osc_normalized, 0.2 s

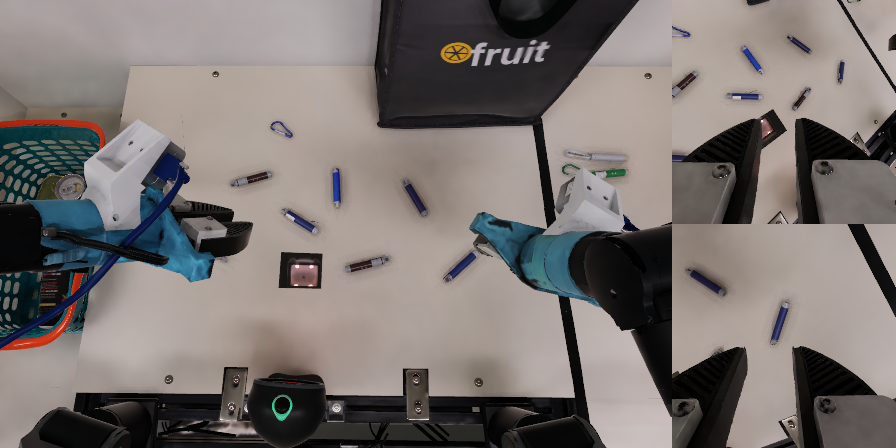R 230 -244 156, 26 3 -96, -48 -86 -16, 34. L 248 95 229, 30 -60 -75, -57 -74 37, 24. Camera 109 -30 689, 29 1 -96, 1 -100 -1

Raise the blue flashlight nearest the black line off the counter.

[0.008, 0.018, -0.122, 0.008, 0.111, -0.104, 0.29, 0.038, -0.160, -0.082, -0.071, 0.075, -0.082, 0.51]
